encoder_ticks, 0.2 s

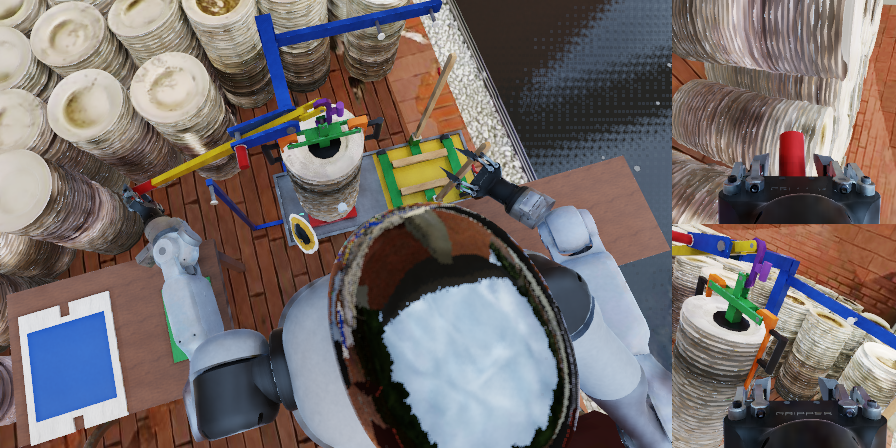R joints -122 59 68 125 17 11 -33, 318 -308 638, 83 44 -35, 55 -74 39, 53. L joints 71 -68 -39 -95 -128 -24 -13, 524 505 494, 82 43 -39, 24 37 90, 50. Camera 50 58 1474, 22 -6 -97, -28 -96 0
661,2724,2820,3476,2243,2175,1673,53,2852,1271,1600,973,587,1773,1904,50

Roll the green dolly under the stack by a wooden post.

647,2738,2851,3444,2303,2154,1656,53,2852,1271,1600,973,587,1773,1904,50
